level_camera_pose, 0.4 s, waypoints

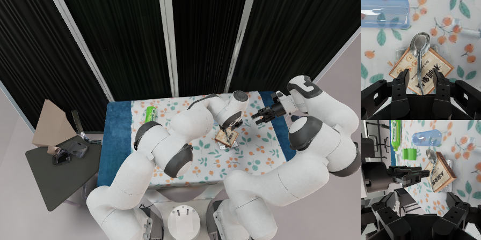R 391 989 575, -83 53 -19, 52 85 11, 85. L 257 1071 566, 1 100 2, 99 -1 10, 40. Camera 1174, -2 86 51, 100 2 0
R598747394417553481552585511085 L564768391501600502599499510040

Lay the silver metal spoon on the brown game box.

L563754390500600500599500510040
